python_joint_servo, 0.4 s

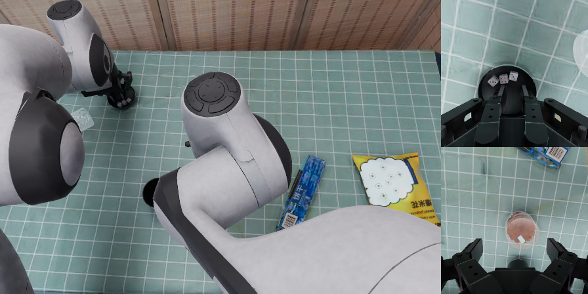R joints 15 -13 21 -149 5 137 73, 352 -8 186, 2 -1 -100, -100 -7 -2, 85. L joints -6 37 11 -107 -11 143 133, 633 305 29, 0 0 -100, -24 97 0, 21. Camera 141 -27 850, 37 3 -93, 2 -100 -3
right.servo_j([0.256, -0.222, 0.362, -2.601, 0.084, 2.399, 1.267])
right.gripper.move(0.085)
left.servo_j([-0.104, 0.645, 0.199, -1.875, -0.197, 2.502, 2.330])
left.gripper.move(0.021)

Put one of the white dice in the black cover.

right.servo_j([0.260, -0.342, 0.311, -2.673, 0.140, 2.343, 1.174])
left.servo_j([-0.105, 0.635, 0.200, -1.883, -0.196, 2.495, 2.330])
